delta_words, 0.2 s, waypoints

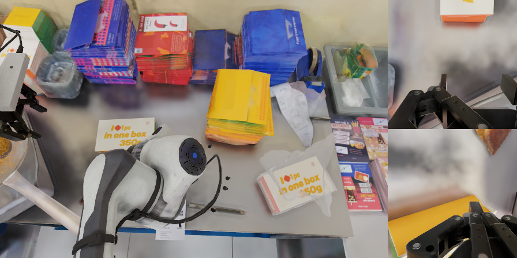R -206 686 208, -60 77 21, -80 -57 -20, 0. L -403 600 284, 27 96 1, 6 -1 -100, 72. Camera 753, 1 91 41, 100 -1 0

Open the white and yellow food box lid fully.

R left 6 down 15 away 12 tipaway 2 tipright 2 L close 1
